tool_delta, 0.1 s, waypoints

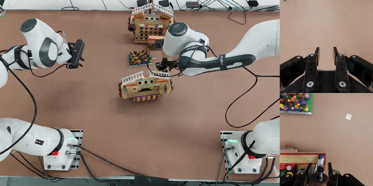R 148 871 440, 2 100 4, 98 -2 18, 35. L -335 835 470, 21 97 10, -26 16 -95, 31. Camera 1044, -1 95 33, 100 1 0

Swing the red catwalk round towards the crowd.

R494503497502497501499 L500500500500500499501
